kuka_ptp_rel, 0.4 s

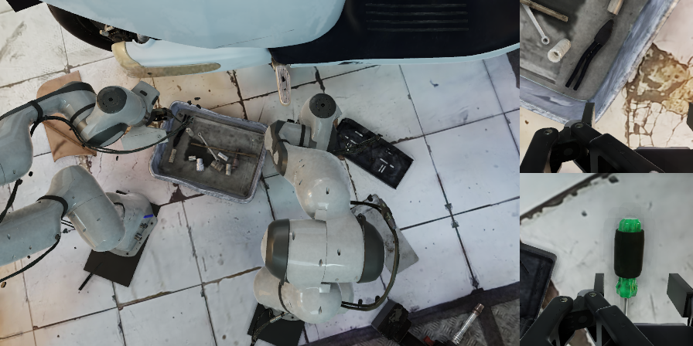R joints 14 6 2 -144 6 153 2, 457 -171 84, 2 6 -100, -13 99 6, 64. L joints -34 -41 45 -173 48 138 -65, 314 311 136, 12 5 -99, -51 86 -2, 89. Camera 118 -171 1338, 13 8 -99, 35 -94 -3

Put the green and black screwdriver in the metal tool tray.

R: PTP_REL {A1 0.09, A2 5.44, A3 0.32, A4 0.31, A5 -0.67, A6 4.99, A7 -0.58}
R: GRIP(54.2)
